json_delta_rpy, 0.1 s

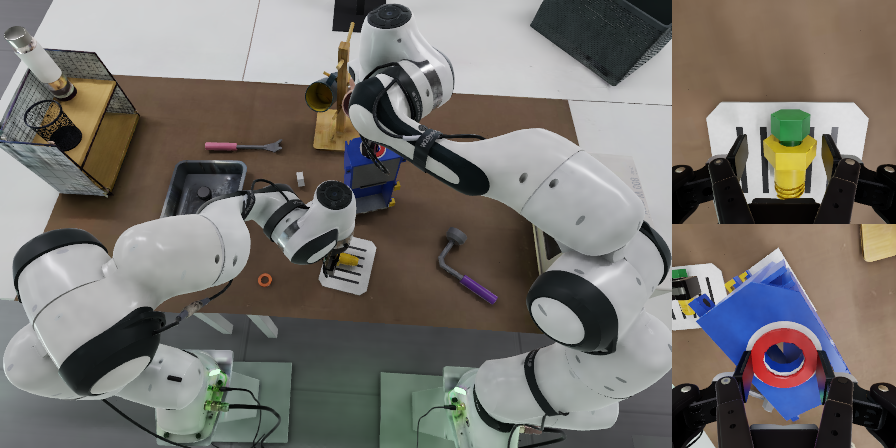R 512 -54 280, 0 -3 -100, 96 -28 1, 53. L 320 26 39, -1 0 -100, 98 -19 -1, 66. Camera -40 12 1045, 41 1 -91, 6 -100 1

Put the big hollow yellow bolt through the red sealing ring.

{"right": {"grip": 0.15}, "left": {"position": {"x": 0.1, "y": -0.1, "z": -0.9}}}
